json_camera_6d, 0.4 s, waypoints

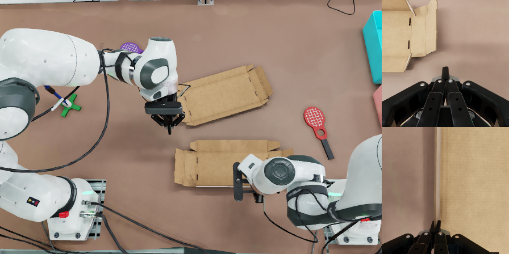R 237 223 956, 4 33 94, 1 -94 33, 4. L -81 15 982, 3 81 59, -100 0 4, 0. Camera 1036, -4 -33 -94
{"right": {"position": [0.237, 0.223, 0.956], "rotation": [-0.999, 0.005, 0.041, 0.009, -0.945, 0.328], "gripper": 0.004}, "left": {"position": [-0.081, 0.015, 0.982], "rotation": [-0.035, 0.586, -0.809, -0.999, 0.003, 0.045], "gripper": 0.000}}

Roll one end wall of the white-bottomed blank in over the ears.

{"right": {"position": [0.237, 0.223, 0.956], "rotation": [-0.999, 0.003, 0.042, 0.011, -0.945, 0.328], "gripper": 0.000}, "left": {"position": [-0.078, 0.014, 0.984], "rotation": [-0.035, 0.584, -0.811, -0.999, 0.004, 0.046], "gripper": 0.000}}
